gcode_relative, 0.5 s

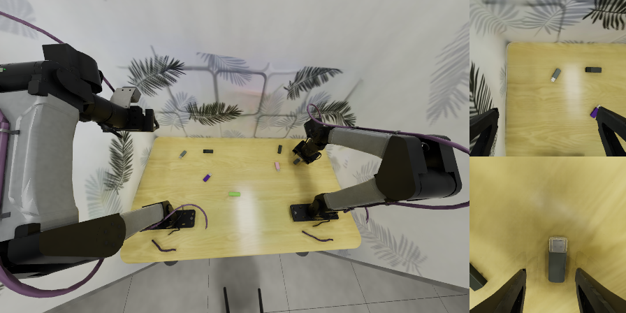R 269 -317 37, 13 -5 -99, -78 -62 -7, 45. L 272 348 299, 47 -2 -88, -3 -100 1, 90. Camera -46 61 645, 48 -5 -88, -5 -100 3

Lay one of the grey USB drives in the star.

T1 G91 G1 X0.4 Y0.1 Z-1.5 A0.0 B0.1 C0.1 S44.7
